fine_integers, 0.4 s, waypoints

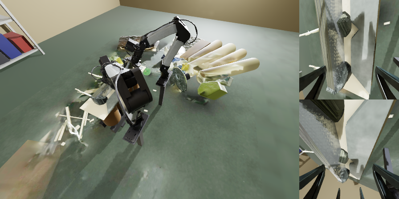R 251 -107 512, 37 35 -86, -92 4 -38, 97. L 252 102 528, 39 -21 -90, -92 2 -40, 98. Camera -187 459 1076, 25 -53 -81, -90 -43 0
25100,-10692,51185,-18687,18176,-365,9720,25190,10201,52825,-20018,21333,-6464,9784

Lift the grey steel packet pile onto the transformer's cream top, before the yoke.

24318,-10778,50478,-18797,18305,-271,9788,24332,10779,50529,-20767,21045,-5406,9778
